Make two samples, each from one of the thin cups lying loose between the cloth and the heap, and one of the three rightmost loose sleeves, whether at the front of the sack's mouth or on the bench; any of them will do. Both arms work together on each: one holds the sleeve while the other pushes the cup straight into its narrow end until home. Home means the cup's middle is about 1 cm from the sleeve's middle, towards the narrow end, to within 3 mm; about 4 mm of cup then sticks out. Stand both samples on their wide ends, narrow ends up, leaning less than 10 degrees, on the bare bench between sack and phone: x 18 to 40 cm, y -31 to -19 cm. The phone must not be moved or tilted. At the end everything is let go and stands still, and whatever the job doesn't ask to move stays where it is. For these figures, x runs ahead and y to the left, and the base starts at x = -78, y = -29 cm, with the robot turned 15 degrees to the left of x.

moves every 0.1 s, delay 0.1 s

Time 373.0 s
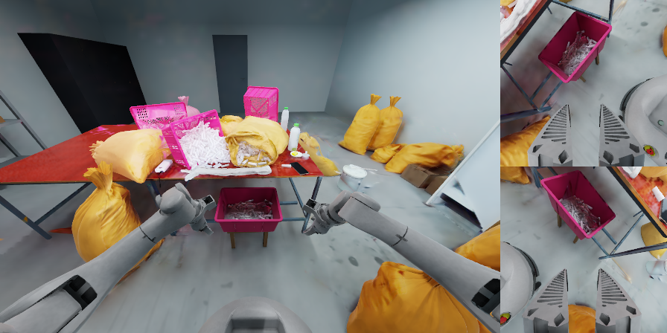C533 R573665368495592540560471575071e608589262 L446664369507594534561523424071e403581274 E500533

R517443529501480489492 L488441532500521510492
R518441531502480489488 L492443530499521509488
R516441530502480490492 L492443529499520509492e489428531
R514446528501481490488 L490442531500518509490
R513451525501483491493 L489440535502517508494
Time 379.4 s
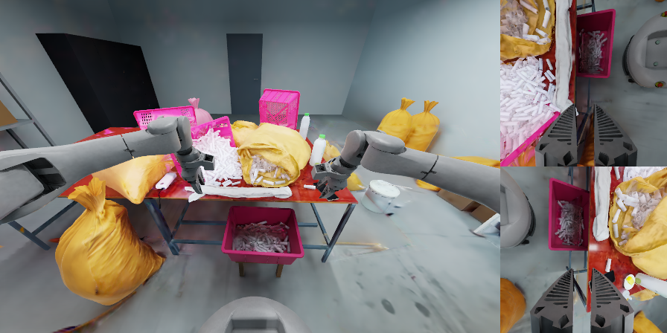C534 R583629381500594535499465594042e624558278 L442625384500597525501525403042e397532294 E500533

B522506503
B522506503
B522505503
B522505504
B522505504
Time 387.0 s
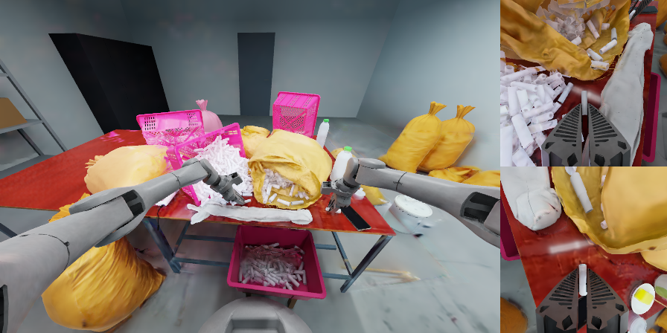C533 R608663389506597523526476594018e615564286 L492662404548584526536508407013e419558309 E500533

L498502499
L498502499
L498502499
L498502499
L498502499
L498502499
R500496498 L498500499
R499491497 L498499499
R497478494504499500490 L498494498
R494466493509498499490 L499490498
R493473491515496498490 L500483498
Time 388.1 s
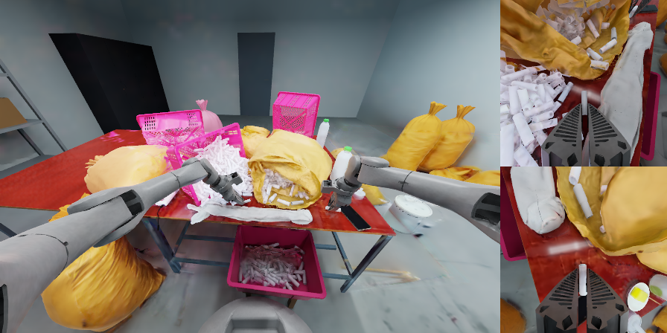C533 R605657388505596527524473593018e618562282 L491661403547584526536508407013e418558308 E500533

R490484490520495498490 L501478498
R490493486522494498490 L509470494500502499500
R490496484521494498490 L516465490501503500500
R489497484521494498490 L534468481504505500500
R487496487522493498490 L549474474506506501500
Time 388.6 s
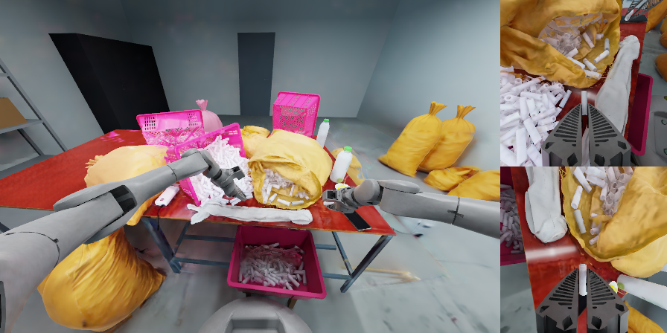C533 R599648387503579561515439578018e629557260 L496649400547584526534510406013e415555308 E500533

R486497486521493498490 L557481468506507501500
R485499486521493498490 L560483467506508501500
R483508479521492498490 L561485468505508501500
R482512475519493498490 L561486469505508501500
R484500486521493498490 L561488475505507501500
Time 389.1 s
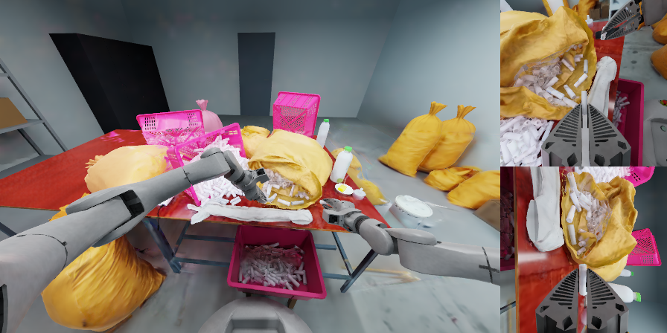C533 R592642384497548588505412548018e631559246 L523641386549583529522520405013e419558309 E500533

R482497489522493499490 L561490479505506501500e537510509
R484497491520494499490e486533484 L560494483504505501500e542509509
R485498492517494500490e484534485 L561499482502504500500
R490504491511496500490 L555501489502503500500
R493505493506498500490 L551499493502503500500
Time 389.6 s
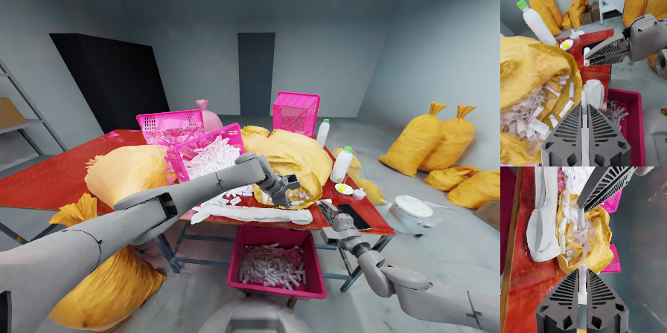C533 R585639380487515598499401515018e626571239 L551639377550581530514527405013e437562313 E500533

R495499498504499500490 L538498498
R497500498 L530497501
R498500499 L518497502
R498499499 L512497501
R497499499 L506498501
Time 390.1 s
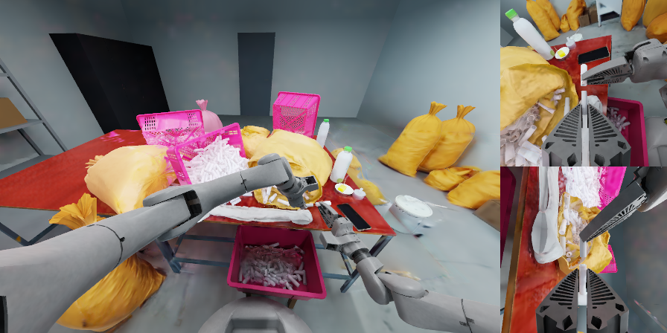C533 R584640379487510599499401510018e624575238 L566639376550581530512528405013e450561314 E500533

R497499499e498503495 L503498501
R498499499e498503495
R500503498
hold
R500498502
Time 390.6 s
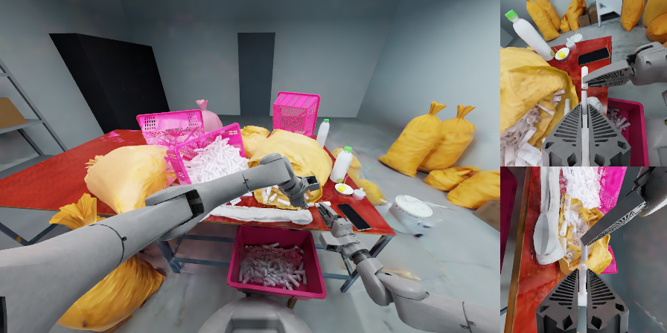C533 R584640379486510599498401510018e624575237 L567638376550581530512528405013e452560314 E500533

R500498501
R500497501
hold
hold
hold
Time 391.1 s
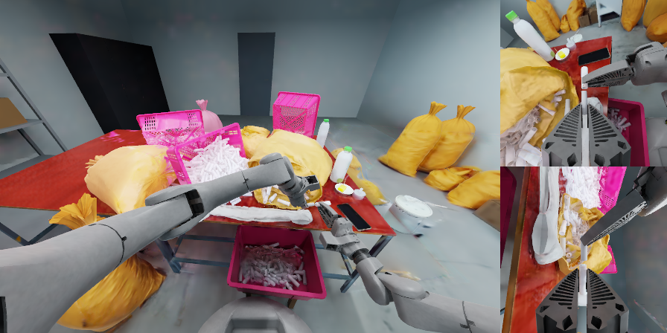C533 R584640379486510599498401510018e624575237 L567638376550581530512528405013e452560315 E500533

L501502500500501500500
L503503501500502500500
L504502500
L504500500
L504500499
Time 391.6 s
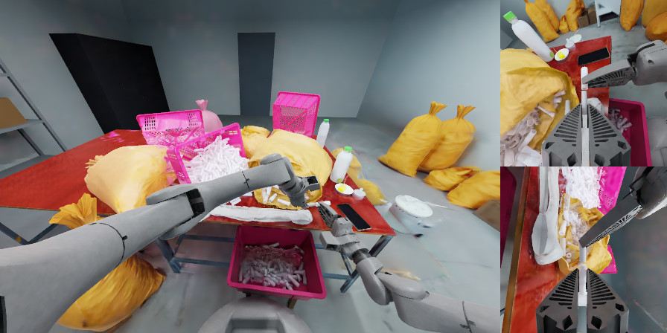C533 R584640379486510599498401510018e624575237 L568639377551581530510529405013e452560315 E500533

L504500499
L504500499
L503500499
L503500499
L504500499
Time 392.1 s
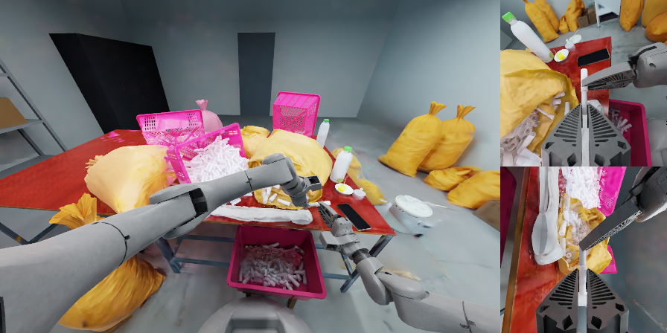C533 R584639379486510599498401510018e624575237 L570639377551581529510528405013e454559315 E500533

L505500500
L505499500
L505499500
L505499500
L506500500
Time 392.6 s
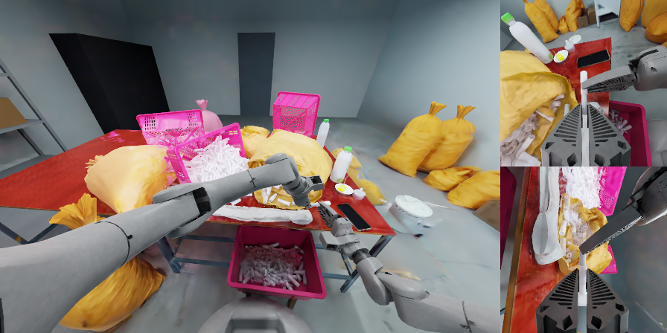C533 R584640379486510599498401510017e624575237 L572639377551581529510528405013e457559315 E500533

L506500501
L507499501
L507499501
L507499501
L506500501
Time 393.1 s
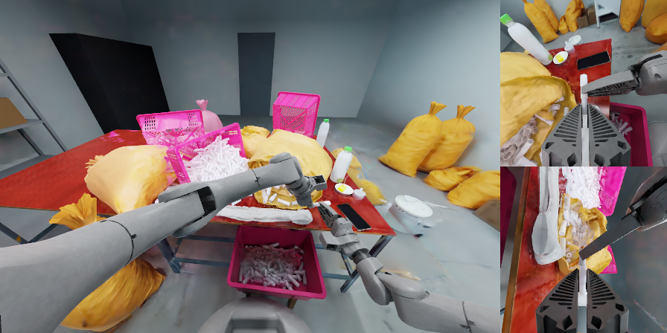C533 R584640379486510599498401510017e624575237 L575639377551581529510528405013e460558315 E500533

L505500500
L503500500
hold
hold
hold
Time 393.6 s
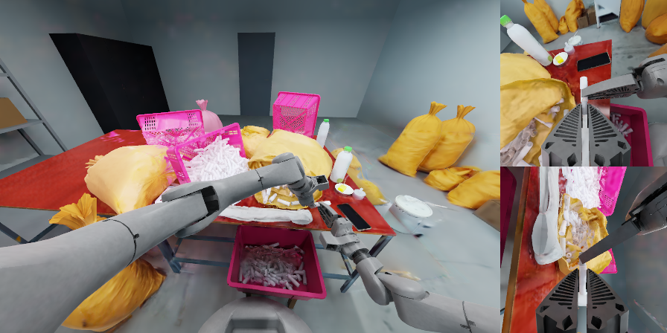C533 R584640379486510599498401510017e624575237 L577639377551581529510528405013e461557314 E500533

hold
L500499500500500500514
L500499500500500500511
L500500500500500500507
hold
hold
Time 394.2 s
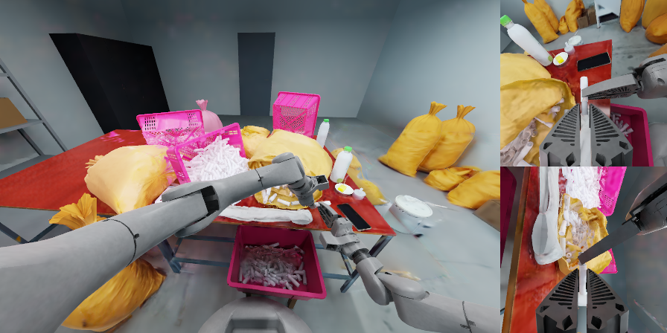C533 R584640379486510599498401510017e624575237 L577639378551581529510528405022e461557315 E500533

hold
L494500499
L487500498
L482502497
L480503497
L485503498
L489504499
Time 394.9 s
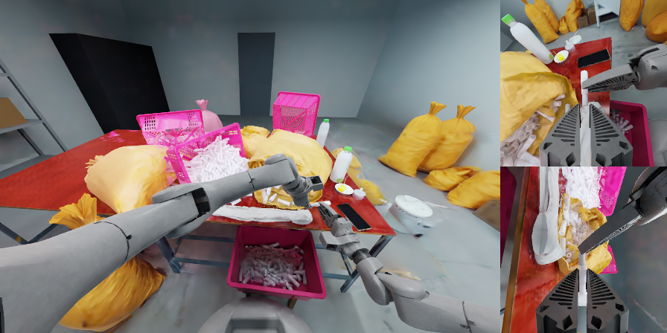C533 R584640379486510599498401510017e624575237 L571639377551581530510529405022e455559315 E500533

L494503498499500499478
L498501498499500499478
L503500498499500499495
L506499498
L510499499
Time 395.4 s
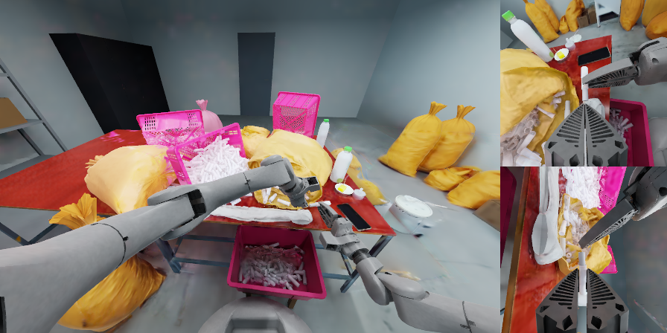C533 R584640379486510599498401510017e624575237 L569640378551581530510529405000e454560314 E500533

L512499500
L514498501
L514498501
L512498501
L510498501
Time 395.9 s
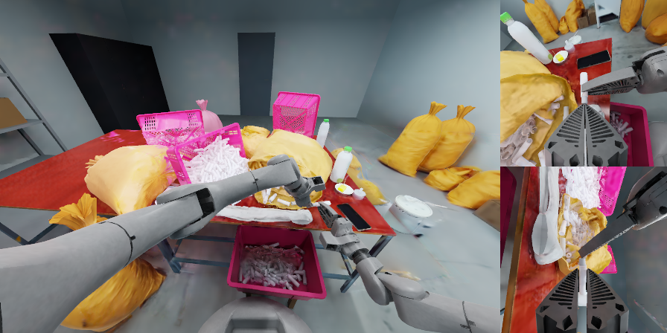C533 R584640379486510599498401510017e624575237 L574641378551581529510528405000e459559314 E500533

L508499501
L507499501
L504499501
L502498501
L501498500
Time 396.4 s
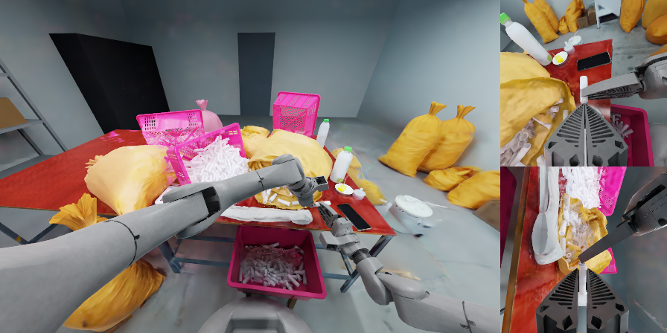C533 R584640379486510599498401510017e624575237 L577641378551581529510528404000e461558314 E500533

L501498500
L501498500
L501498500
L501498500
L501498500
R501501501500500502490 L493496499
R502501501500500503490 L485493498
R505502503499501507490 L464493499499499500514
R507501504500502511490 L447494500498497500505
R509502505500503515490e492512495 L436501507497493500505
